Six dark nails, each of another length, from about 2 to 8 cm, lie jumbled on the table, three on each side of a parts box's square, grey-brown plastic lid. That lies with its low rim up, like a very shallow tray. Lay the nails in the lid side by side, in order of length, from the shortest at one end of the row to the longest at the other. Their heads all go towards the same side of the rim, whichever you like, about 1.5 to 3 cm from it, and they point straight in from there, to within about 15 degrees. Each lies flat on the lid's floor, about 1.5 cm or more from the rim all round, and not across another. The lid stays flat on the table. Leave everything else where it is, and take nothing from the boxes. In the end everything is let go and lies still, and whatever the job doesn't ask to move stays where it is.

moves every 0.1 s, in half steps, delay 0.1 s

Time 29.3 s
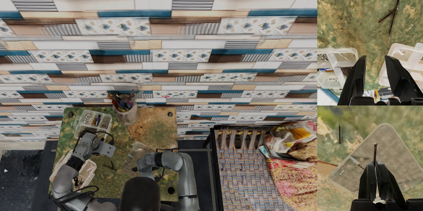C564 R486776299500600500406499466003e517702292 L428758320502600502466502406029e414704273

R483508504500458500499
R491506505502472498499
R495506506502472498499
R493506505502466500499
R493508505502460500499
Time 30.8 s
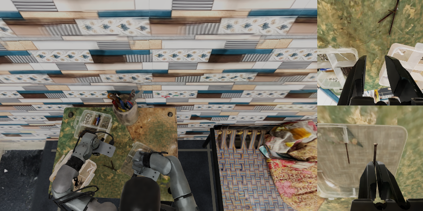C564 R478778301498600499455498411003e507704290 L428758320502600502466502406029e414704273

R504502502
R504502502
R504502502
hold
hold
hold
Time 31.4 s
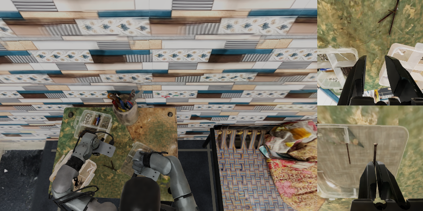C564 R478779301499600499455498411003e507704290 L428758320502600502466502406029e414704273

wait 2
R500506500500502500499
R500508500
R500510502502504500499
R498510500
R496510500
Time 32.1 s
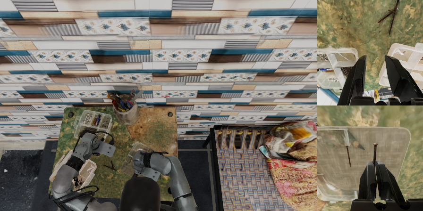C564 R479780301499600499453498412003e507705290 L428758320502600502466502406029e414704273

R496506498
R496502500500500500514
R498500500500500500508
hold
hold
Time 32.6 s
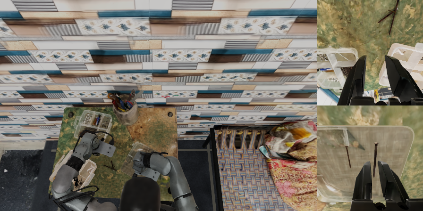C564 R479781301499600500453499412010e506706290 L428758320502600502466502406029e414704273

hold
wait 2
R500486498
R500472498
R513470493500516500506
R527476489498532500506
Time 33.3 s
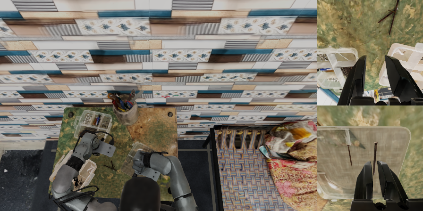C564 R480778301500600500452500412010e508704290 L428758320502600502466502406029e414704273

R544484483498544502500
R551492476498546502500
R554498472498546502500
R547500473498542502500
R528500483498528502500
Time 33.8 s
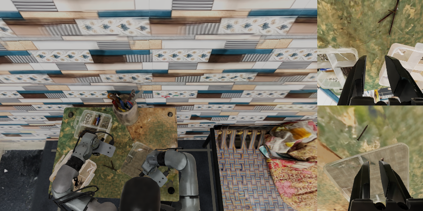C564 R492776299500600501426500432015e521701292 L428758320502600502466502406029e414704273

R522500484498526502500
R521502488500530500500e539514496
R523502489500530500500e541514497
R513502489500528502500
R509500495500526504500
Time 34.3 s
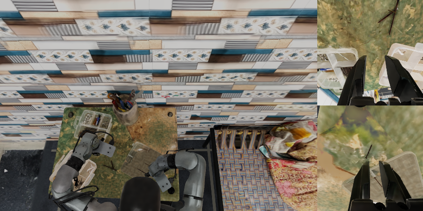C564 R499777295501600500413501451015e530703292 L428758320502600502466502406028e414704273

R509502493500528504500
R505500494500520502500
R505500494500526502500
R507502495500536502500
R505500494500530502500
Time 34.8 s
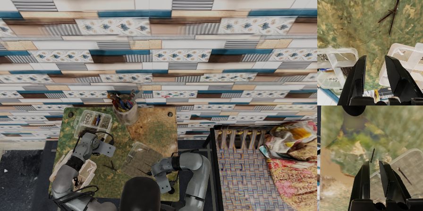C564 R503777294500600501405500469015e534704291 L428758320502600502466502406028e414704273

R500498496500530502500
R498498498500536502500
R498498498500528502500
R496498498500514502500
R496496498
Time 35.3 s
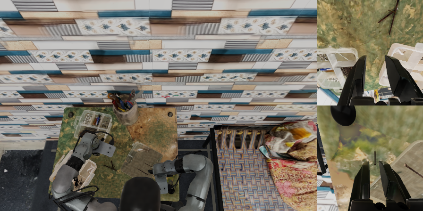C564 R504778293500600501400501491015e537706290 L428758320502600502466502406028e414704273

R496498498
R496498498
R496498498
R496498498
hold
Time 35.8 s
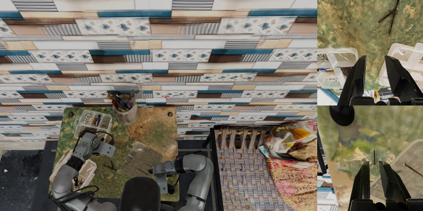C564 R504777293500600501400500492015e537706290 L428758320502600502466502406028e414704273

hold
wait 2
R500506500
R500512502500498500500
R500518502
R500522504
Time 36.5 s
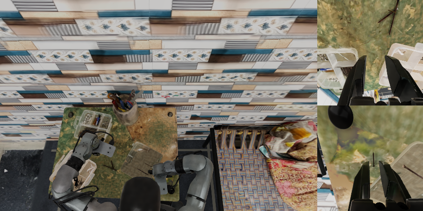C564 R504778292500600500400500493015e537707290 L428758320502600502466502406028e414704273

R500522504
R500520504
R502514504
R502506504
R502504502
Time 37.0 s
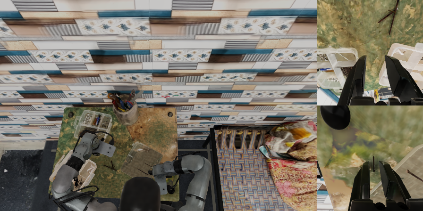C564 R503782292500600500400500492015e536709290 L428758320502600502466502406028e414704273

R502504502
R500504502502498500486
R502504502502498500486
R502504502
R502504500
